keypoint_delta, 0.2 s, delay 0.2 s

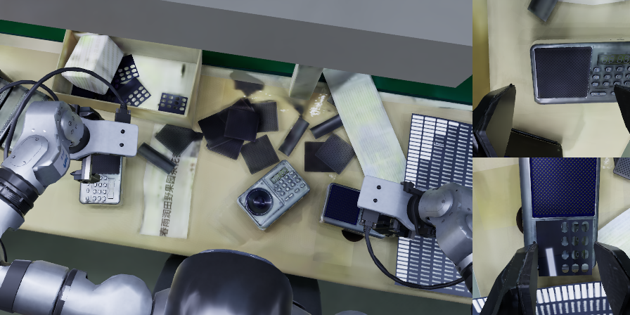R 229 878 72, -33 94 5, 29 5 95, 43. L -223 866 167, 12 99 -2, -4 -2 -100, 79. Camera 935, 0 98 18, 100 0 0

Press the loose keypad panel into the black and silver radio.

R501506504503502513497499493 L500500500499500495499500504
